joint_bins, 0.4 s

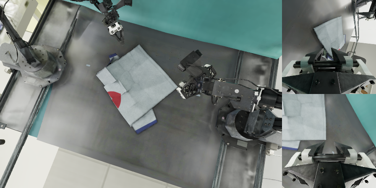R joints -8 -17 50 -28 38 44, 104 -181 118, 34 31 -89, 82 -55 12, 36. L joints 55 15 28 -55 62 49, 201 139 94, -43 -59 -68, -59 -38 71, 31. Camera -167 -59 804, 22 6 -97, 29 -96 1

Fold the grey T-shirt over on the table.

133 173 106 121 126 142 117 116 134 112 148 122 154 105
